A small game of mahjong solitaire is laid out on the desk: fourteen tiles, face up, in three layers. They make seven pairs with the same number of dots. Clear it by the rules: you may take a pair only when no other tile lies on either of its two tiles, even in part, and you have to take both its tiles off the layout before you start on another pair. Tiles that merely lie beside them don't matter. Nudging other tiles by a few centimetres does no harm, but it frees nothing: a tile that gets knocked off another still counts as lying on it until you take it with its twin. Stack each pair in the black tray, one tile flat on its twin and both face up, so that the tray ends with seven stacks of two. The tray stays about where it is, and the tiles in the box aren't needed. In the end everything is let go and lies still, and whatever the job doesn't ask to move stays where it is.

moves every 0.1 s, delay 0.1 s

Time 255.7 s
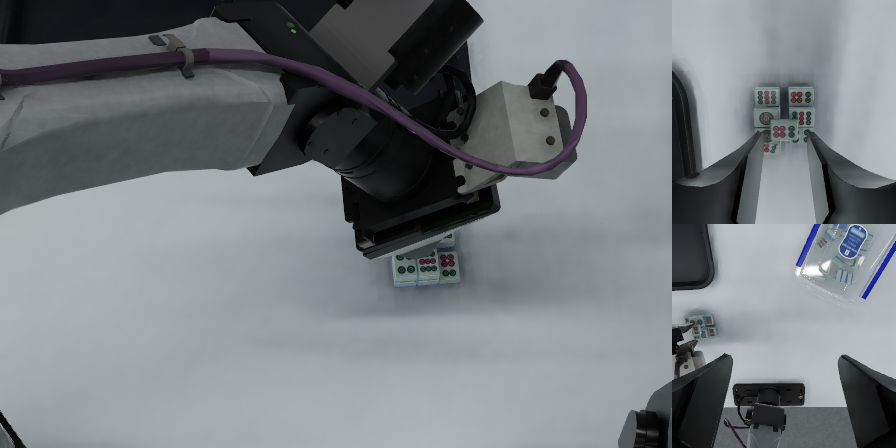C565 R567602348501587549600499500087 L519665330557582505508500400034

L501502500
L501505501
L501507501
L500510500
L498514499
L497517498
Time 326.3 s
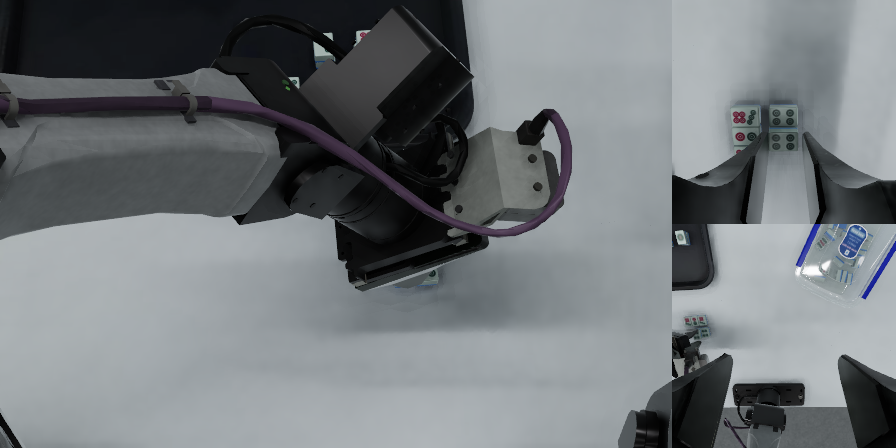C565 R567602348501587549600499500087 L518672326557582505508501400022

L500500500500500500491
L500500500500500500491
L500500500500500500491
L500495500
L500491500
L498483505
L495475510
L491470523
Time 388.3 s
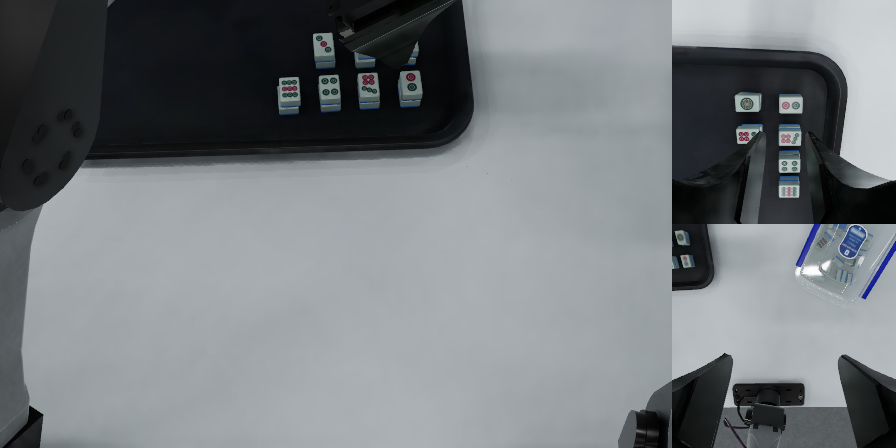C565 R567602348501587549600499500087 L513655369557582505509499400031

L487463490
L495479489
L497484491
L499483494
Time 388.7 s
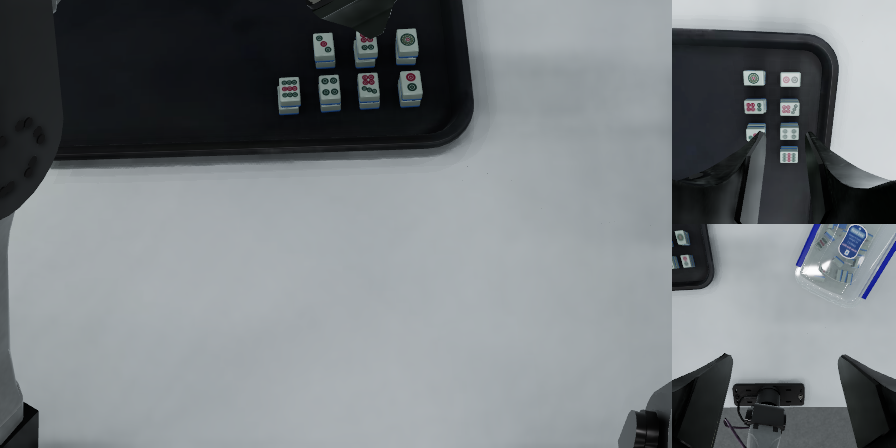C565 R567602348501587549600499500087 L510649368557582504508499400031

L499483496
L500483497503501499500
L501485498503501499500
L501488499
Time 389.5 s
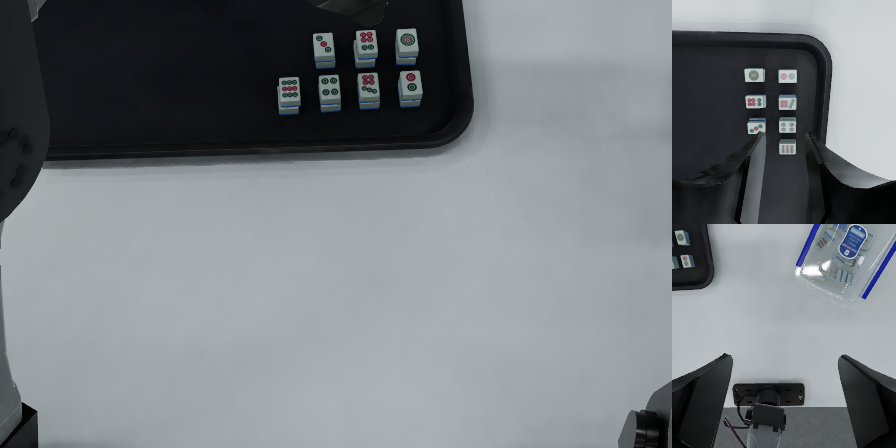C565 R567602348501587549600499500087 L509644367557582505507501400031

L500503500
L500503500
L500503500
L500503500
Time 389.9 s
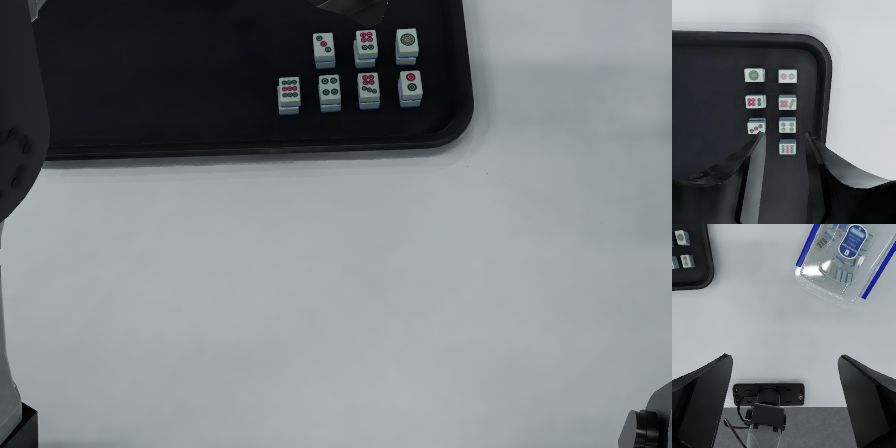C565 R567602348501587549600499500087 L509644367557582505507501400031

L500503500
L500503500
L500503500
L500503500
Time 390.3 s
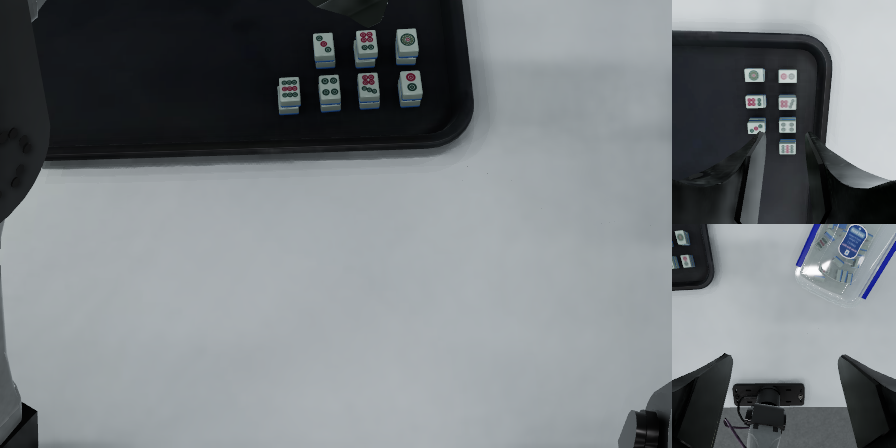C565 R567602348501587549600499500087 L509644367557582505507501400031

L500503500
L500503500
L500503500
L500503500
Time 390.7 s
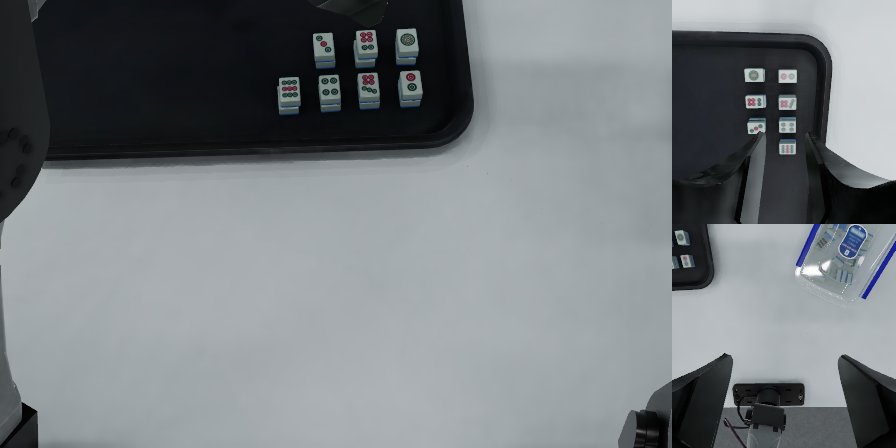C565 R567602348501587549600499500087 L509644367557582505507501400031

L499503500
L499503500
L499503499
L499503500
L499503500
done
